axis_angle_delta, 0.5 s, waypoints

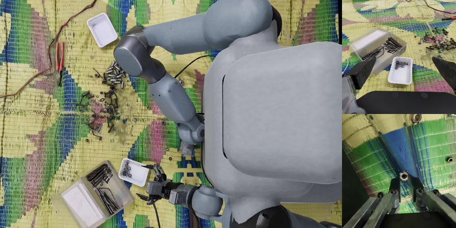R 95 22 14, -1 0 -100, 97 -22 0, 16. L 292 202 223, 79 -14 -59, -18 -98 -1, 101. Camera 174 20 1358, 0 -6 -100, -100 0 0

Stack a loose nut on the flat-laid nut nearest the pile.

right position: 1.1 -0.3 1.7; rotation: -0.25 -0.80 0.54 0.1; gripper: 0.7
